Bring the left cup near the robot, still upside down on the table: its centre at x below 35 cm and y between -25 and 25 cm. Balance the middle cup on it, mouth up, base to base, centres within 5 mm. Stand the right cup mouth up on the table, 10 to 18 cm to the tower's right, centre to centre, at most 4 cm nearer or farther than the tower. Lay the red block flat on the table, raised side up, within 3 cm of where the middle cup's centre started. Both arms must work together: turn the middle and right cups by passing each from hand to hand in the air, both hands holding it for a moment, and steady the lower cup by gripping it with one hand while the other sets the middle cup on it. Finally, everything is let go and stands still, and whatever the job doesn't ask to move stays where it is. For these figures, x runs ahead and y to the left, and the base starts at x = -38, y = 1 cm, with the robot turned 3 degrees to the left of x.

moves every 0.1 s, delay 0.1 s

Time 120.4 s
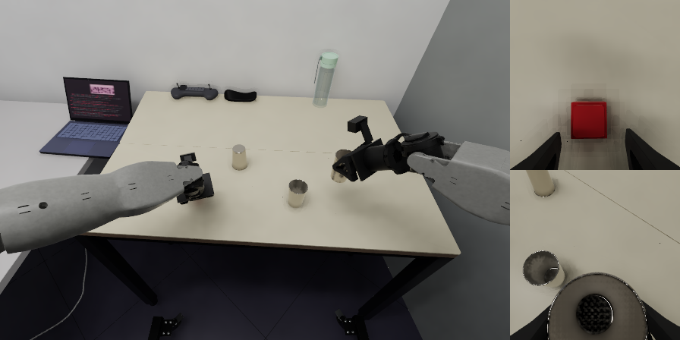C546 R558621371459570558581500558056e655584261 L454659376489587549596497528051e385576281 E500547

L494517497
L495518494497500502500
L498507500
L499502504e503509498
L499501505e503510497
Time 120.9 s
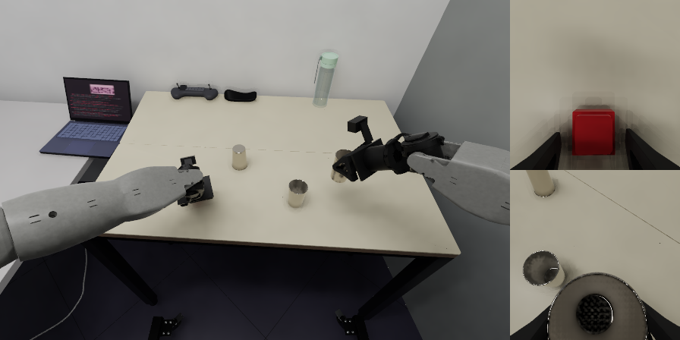C546 R558621371459570558581500558056e655584261 L453664377488587547596498528051e386582279 E500547

L497505500500499501471
L497510494498500501471
L498505496499500501483
L498501498499500500491
L498502498499499500491
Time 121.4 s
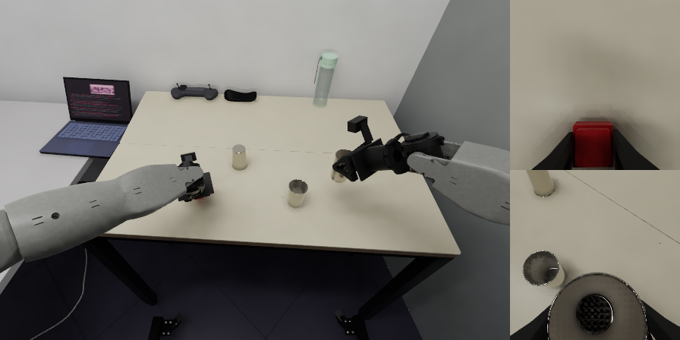C546 R558621371459570558581500558056e655584261 L453663379488587549596498528031e387585279 E500547

L498501498500499500491
L498501498
L499501498
L500501498
hold
L499501499
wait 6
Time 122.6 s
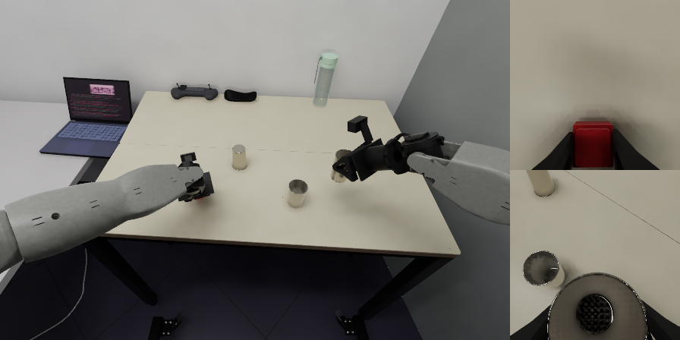C546 R558621371459570558581500558056e655584261 L453663379488586549596498529031e387584279 E500547

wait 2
L499495499
L499490499
L505475502
L509460506
L518446514e505441528
L525430526503501500490e513431535
L523438526504500500490e512443529
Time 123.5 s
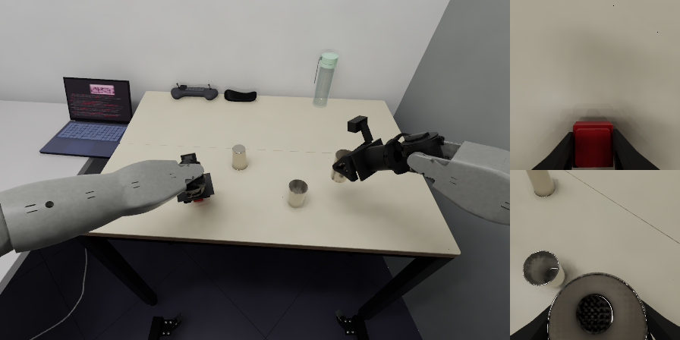C546 R558621371459570558581500558056e655584261 L454660376487589544596500529031e387576282 E500547

L533444529504501500490e521450533
L540453531503501500490e527463533
L541462531503501500490e531472530
L540472529503501500490
R501497500 L537482524
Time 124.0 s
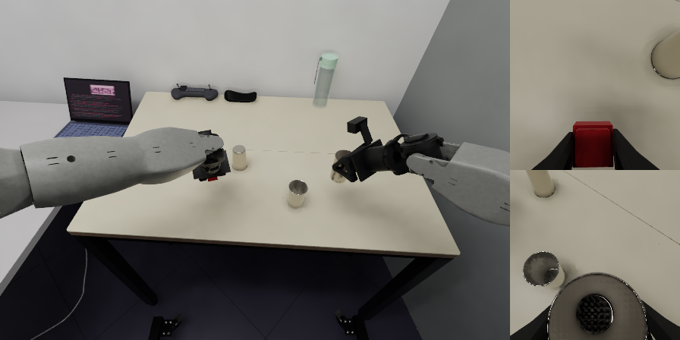C546 R558622371459570558581500558056e655584261 L468646386488587547596499528031e396564294 E500547

L535491522
L523493513
L528489514
R499503499 L531487520e529496515
L535486525
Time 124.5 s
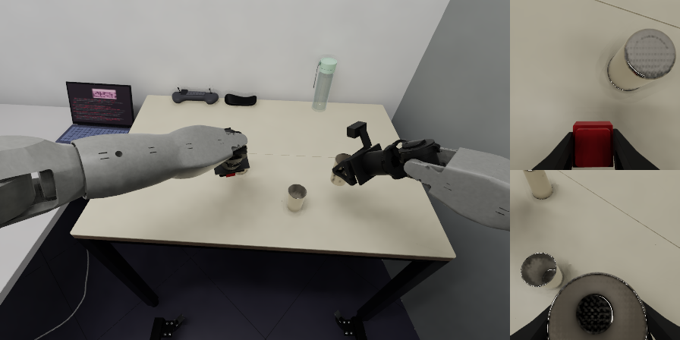C547 R557623370460570559582500557056e652581258 L477648393487587547596499528031e406565301 E500547

L530487515
R500497501 L530488513
L530488518
L533489525
R500502500 L528489516
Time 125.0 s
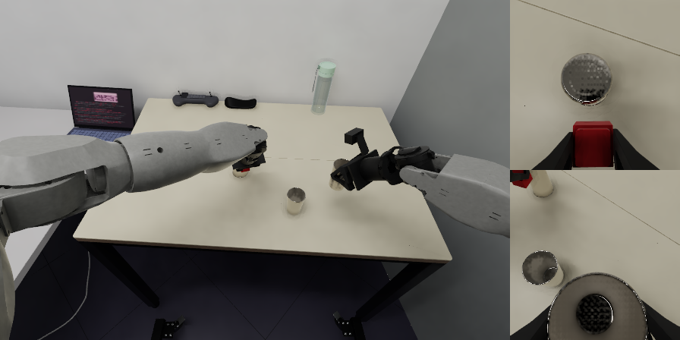C547 R558630370459570558582500557056e654586258 L492655401487587547596499528031e423573306 E500547

L531491514
L532493518
L532493523
L537500519
L537509516
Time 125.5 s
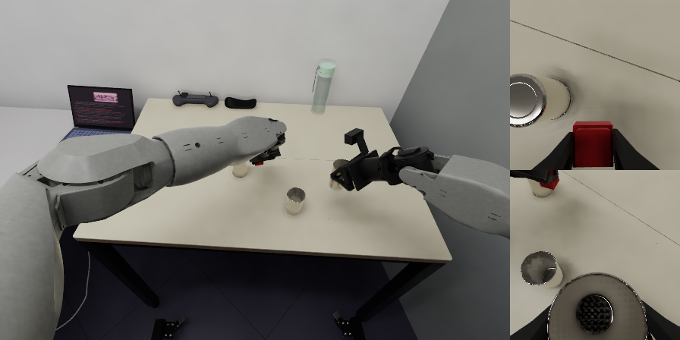C547 R558631370459570558582500557056e654586258 L504656409486587547596500529031e439578309 E500547

L529512514e538526496
L519516510e531531491
L514522504
L507522503
L508512505e520517492
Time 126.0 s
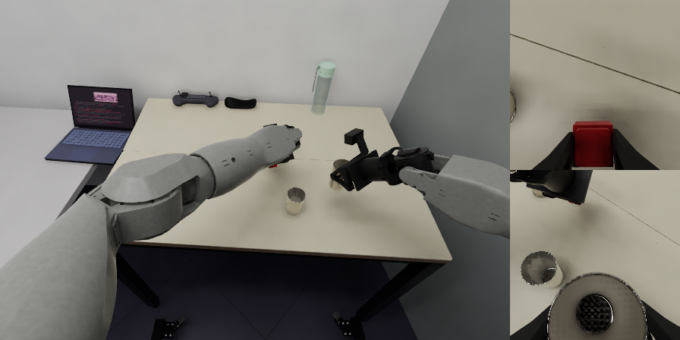C547 R558631370459570558582500557056e654586258 L515667413487587547596499528031e455588308 E500547

R500498500 L508500507e516514493
L509500503
L506502502
L503500505
L503498505
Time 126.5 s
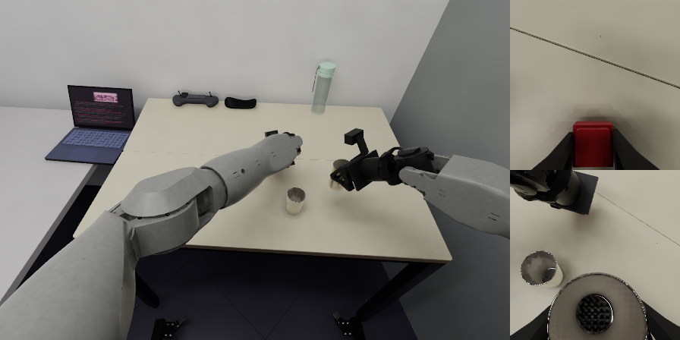C547 R558631370459570558582500557056e654586258 L516672414487587547596499528031e461595305 E500547

L504497505
L504497504e507504497
L503499502e506505496
L503503499
L502500500
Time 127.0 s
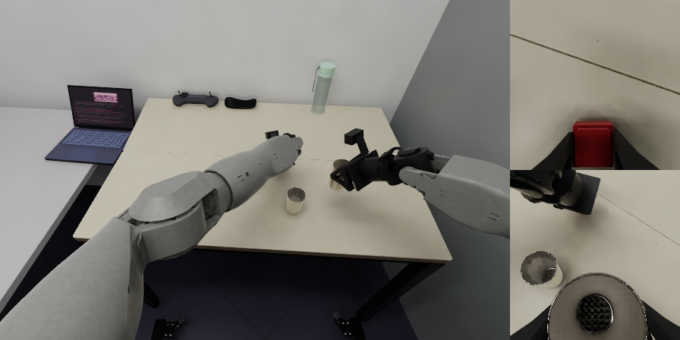C547 R558631370459570558582500557056e654586258 L517673416487587548596499528031e464596304 E500547

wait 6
R500498500
hold
hold
hold
hold
hold
L502500499500500499517
L502500499500500499517
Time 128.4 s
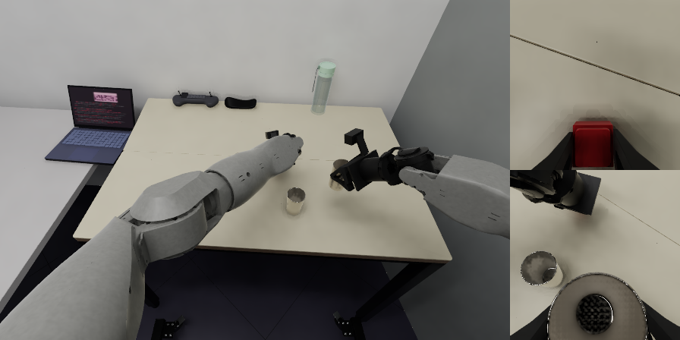C547 R558631370459570558582500557056e654586258 L517673416487587548596499528032e464597304 E500547

L501499499500500499513
L500492504
L500492504
L501493503
L500495502
L500489499
L501483498
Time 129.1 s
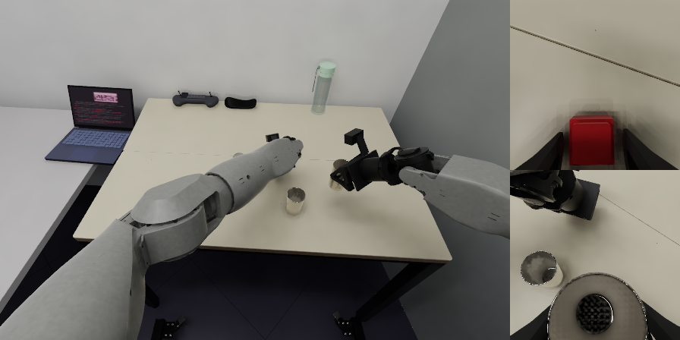C547 R558631370459570558582500557056e654586258 L518675414488587547596499528046e463597304 E500547

L499471497502502500500
L495462497504504500500
L488459498507509498500
L482461499510512498500
L476464500512514498540
